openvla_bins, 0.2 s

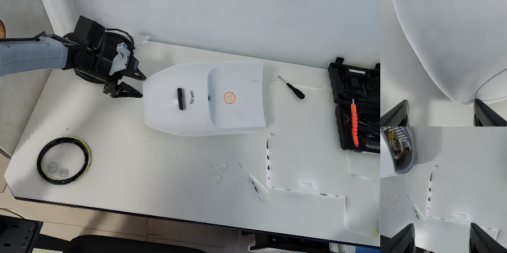R 399 3 552, -39 2 92, 91 17 38, 48. L -145 -118 767, 80 32 50, -9 90 -43, 57. Camera 720, 11 -46 -88

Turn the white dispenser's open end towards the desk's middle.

117 124 140 129 99 126 124 138 117 134 127 129 145 146
